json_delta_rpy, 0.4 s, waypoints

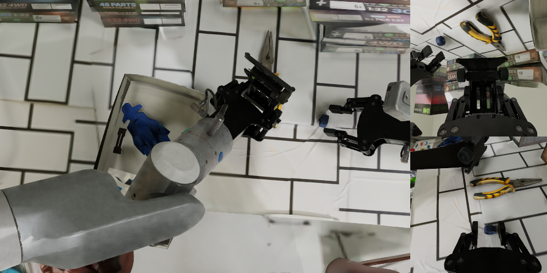R 452 -211 46, 29 81 -50, 93 -36 -4, 30. L 479 -83 135, 50 -52 -69, 71 70 -2, 38. Camera 271 10 1021, 18 -2 -98, -9 -100 0

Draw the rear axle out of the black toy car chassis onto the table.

{"right": {"position": {"x": 0.2, "y": 35.5, "z": 42.4}, "rotation": {"roll": 2.1, "pitch": 4.9, "yaw": 0.6}}, "left": {"position": {"x": -8.1, "y": 31.4, "z": 7.7}, "rotation": {"roll": 4.9, "pitch": 5.2, "yaw": 5.6}, "grip": 0.00}}
